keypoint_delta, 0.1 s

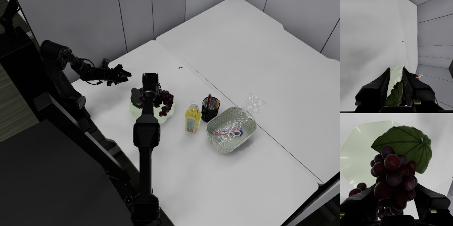R -80 1168 882, 0 96 28, -30 -26 92, 65. L -215 1139 996, 78 52 34, 52 -85 9, 30. Camera 1259, 0 83 56, 100 0 0

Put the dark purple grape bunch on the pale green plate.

R497508503486488545510507469 L500500500498504500502496501
